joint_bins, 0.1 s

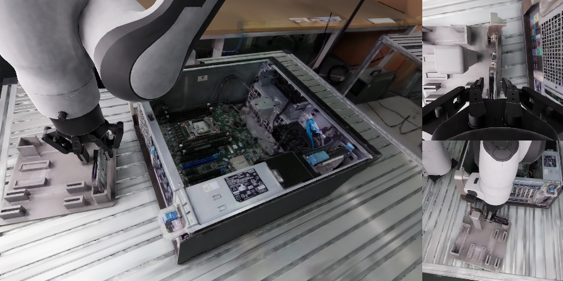R joints -102 -39 103 -143 56 134 66, 432 -38 93, -5 -2 -100, -43 90 1, 36. Camera 669 199 492, -66 -1 -75, -19 97 15

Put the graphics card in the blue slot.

128 128 128 128 128 128 128 107
